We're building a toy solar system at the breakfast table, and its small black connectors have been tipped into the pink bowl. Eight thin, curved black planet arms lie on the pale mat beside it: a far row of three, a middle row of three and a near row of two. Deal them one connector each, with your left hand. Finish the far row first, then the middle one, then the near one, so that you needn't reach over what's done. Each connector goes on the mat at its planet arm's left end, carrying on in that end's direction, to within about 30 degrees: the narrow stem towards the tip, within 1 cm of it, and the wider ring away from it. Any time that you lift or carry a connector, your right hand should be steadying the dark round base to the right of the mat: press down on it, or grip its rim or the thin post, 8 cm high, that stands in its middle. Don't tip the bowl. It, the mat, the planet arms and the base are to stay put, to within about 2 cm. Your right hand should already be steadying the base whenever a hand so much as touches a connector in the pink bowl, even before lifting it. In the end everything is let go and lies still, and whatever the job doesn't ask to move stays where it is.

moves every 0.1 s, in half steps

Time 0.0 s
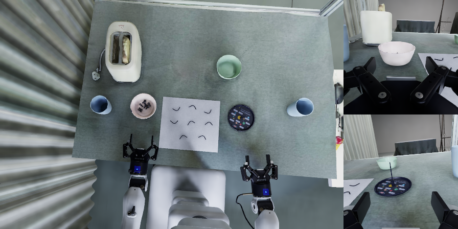C581 R596745250502500600600509498089e584707138 L470749269504503600400504504089e461709157

R494502515497502498461 L500472503484500501460
R489502532495504497461 L501444506470500501460
R489496529498502499473 L498446503480500500460
R488498533497502498492e519508521 L500452514482500502460
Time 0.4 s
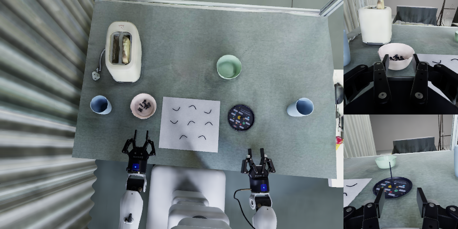C581 R595746255504503600600507495051e583708141 L471741270504520598400504503038e459708154

R483502544495504497500e522510528 L502448528472500502472
R484498540 L502446528480500500487e477502525
R483500544497502498500 L503462544479500502500e480508555
R480504555494506495500 L507478559468500504500
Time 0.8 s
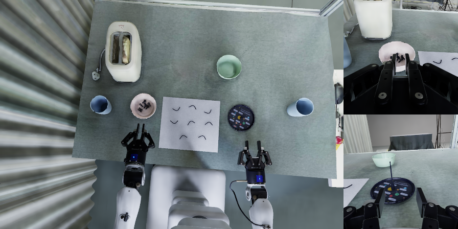C581 R592746263507507600600504493050e585710147 L471735276502542591400503501019e456709162

R473500565494504495500e504514552 L508482567467500501500
R476500564494504495500e515512555 L509496563467500501500
R479498564495502494500 L507510552466500503500
R476500564496504495500 L506516543466500503500
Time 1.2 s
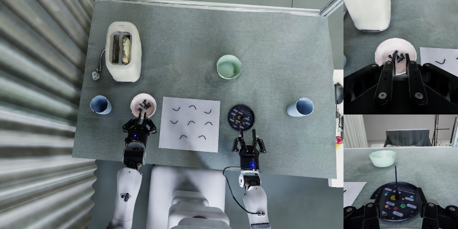C581 R588747276511511599599500489050e585713158 L472737285501565576400502500019e456710181

R481500550495504497500 L504518535464500502500
R484498536495504497500e510504537 L503518530464500502500
R493498517e524502522 L503516524466500503500
R495498506 L502516518463500503500
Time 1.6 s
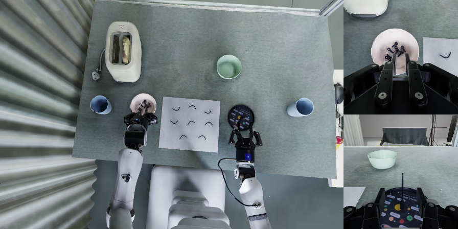C581 R585747282514513598599498486050e585713165 L472742288500584555400500500019e457707198

L501514516463498503500
L501512516464498502500
Re521500505 L503514512464500502500
Re525500506 L505514511463500503500
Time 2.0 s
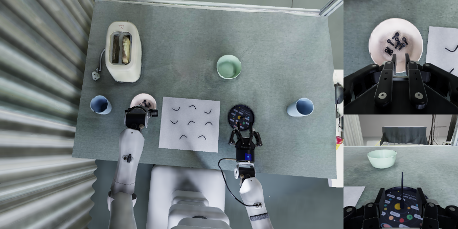C581 R585747282514514598599498486050e587713165 L472746289498596529400498499019e458702212

L504512508466500503500
L504508508473500503500e502462556
L504508505479500502500e499466546
L497502505489500502500
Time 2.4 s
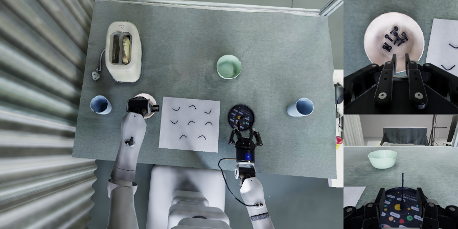C581 R585747282514514598599497487050e588713165 L473748289497599510400497499019e460695222

Re524498507 L499502504492500501500
Re524498507 L500508500489500502500
L502508501490500500500
L503506502490500500500
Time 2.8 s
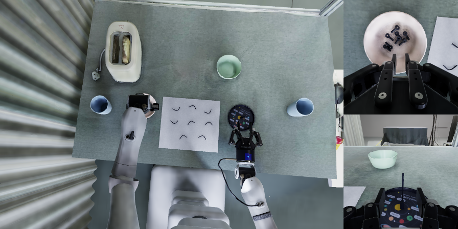C581 R585747282513513598599497487050e591713166 L472750289496600503400496499019e461692226

L503504502493500500500e494482518
L503500502e490488510
L493498503
hold
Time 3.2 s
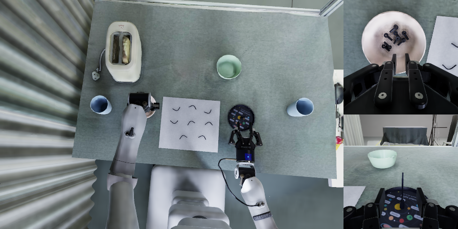C581 R585747282514514598599497487050e591713166 L473750289496600501400496499019e460690228

hold
hold
hold
R501504516500500500493
R502506528500500500493
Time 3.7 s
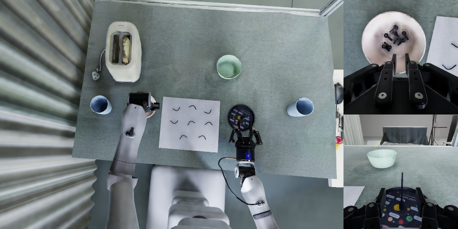C581 R586748283514514598599497487046e591713168 L473750289496600501400496499019e460690228

R501502533500500500487
R501500523500500500487
R502502518499500502487
R502504514499500502487
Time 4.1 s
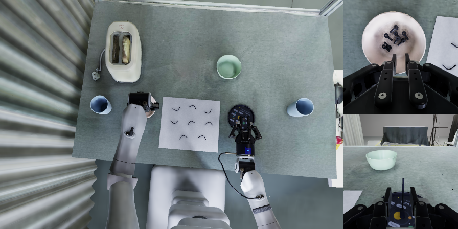C581 R586748288513514598599497487029e591713172 L473750289496600501400496499019e460690228

R502502514500502500491e512498518
R499502512500502500495e512498518
R499502512
R500502510
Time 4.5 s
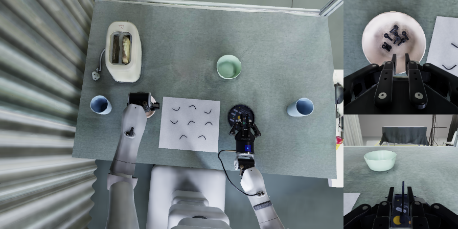C581 R586748290514514598599497486022e592713176 L473750289496600501400496499019e460690228

R500502510
R500502507
R499502504500500500493
R499500502500500500493
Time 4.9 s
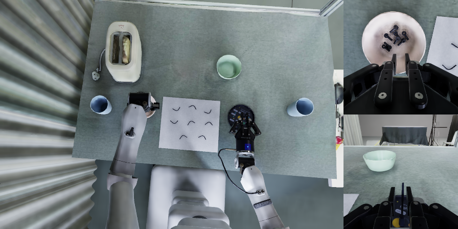C581 R586749291514514598599497486018e592713177 L473750289496600501400496499019e460690228

R500500500499500502488
R498500499499500502490
R498502499500500500492
R500502500500500500495
